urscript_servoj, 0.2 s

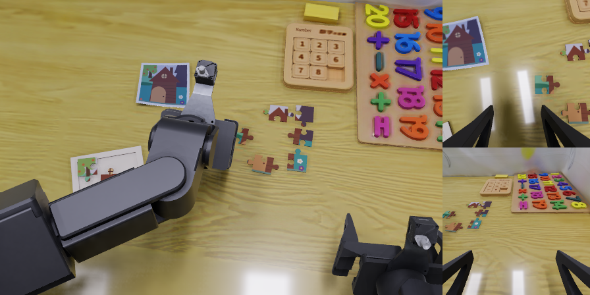R joints 13 12 7 -114 -10 -11 31, 387 -223 78, 93 1 -36, 0 -100 -3, 99. L joints 43 -13 -67 83 42 52 -57, 524 32 45, 56 -9 -82, -14 -99 1, 56. Camera 108 -27 760, 49 4 -87, 8 -100 0
servoj([0.2290, 0.2054, 0.1173, -1.9957, -0.1720, -0.1926, 0.5356]) # right
rq_move(1) # right
servoj([0.7519, -0.2214, -1.1739, 1.4487, 0.7405, 0.9068, -1.0029]) # left
rq_move(112) # left

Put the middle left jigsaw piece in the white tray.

servoj([0.7869, -0.1573, -1.1860, 1.3671, 0.7460, 0.8586, -0.9805]) # left
rq_move(108) # left
